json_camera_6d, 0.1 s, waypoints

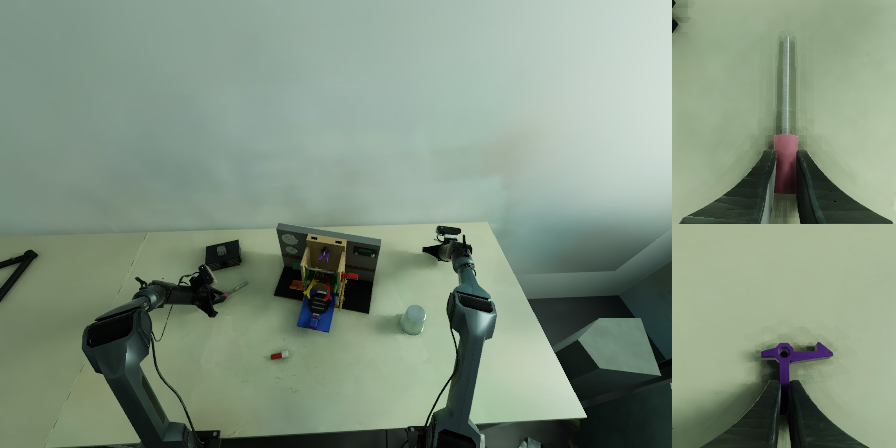R 402 111 1132, 9 12 99, 98 14 -11, 5. L -392 246 1001, 45 25 86, 63 59 -51, 14. Camera 936, 1 -66 -75
{"right": {"position": [0.402, 0.111, 1.132], "rotation": [0.156, -0.982, 0.109, 0.983, 0.144, -0.110], "gripper": 0.005}, "left": {"position": [-0.392, 0.246, 1.001], "rotation": [0.634, -0.765, -0.110, 0.627, 0.592, -0.506], "gripper": 0.014}}

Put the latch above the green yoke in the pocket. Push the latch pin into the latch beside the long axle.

{"right": {"position": [0.400, 0.109, 1.132], "rotation": [0.158, -0.983, 0.098, 0.984, 0.148, -0.100], "gripper": 0.000}, "left": {"position": [-0.392, 0.247, 1.001], "rotation": [0.634, -0.766, -0.110, 0.624, 0.590, -0.512], "gripper": 0.000}}
